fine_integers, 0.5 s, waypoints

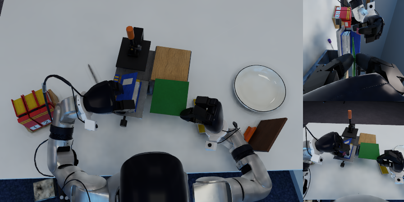R 229 -95 153, 27 96 -5, 0 5 100, 2, tips -11 81 125, -11 92 123, -49 43 59. L 240 63 160, 6 -62 -78, -14 -78 61, 22, tips 6 67 126, 8 97 132, 46 40 57. Camera 1 0 849, 36 -1 -93, -2 -100 0
22864,-9451,15290,2698,21244,20209,190,-1087,8115,12459,-1069,9169,12338,-4907,4309,5941,24011,6332,16011,24712,-1417,1352,2192,645,6710,12555,810,9709,13245,4575,3998,5740

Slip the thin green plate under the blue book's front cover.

24001,-4193,14358,2884,20719,20459,0,-1100,8031,12491,-1095,9255,12373,-4907,4310,5939,23943,6328,16114,24683,-1472,1374,1696,656,6666,12566,813,9722,13249,4575,3998,5739
